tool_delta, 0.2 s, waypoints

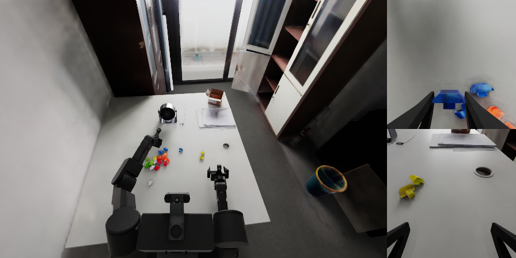R 178 1097 537, -1 36 93, 100 -2 2, 99. L -264 1087 740, 16 89 42, 93 1 -36, 37. Camera 1158, 1 77 63, 100 -1 0

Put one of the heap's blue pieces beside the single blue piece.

L504512502500500498495
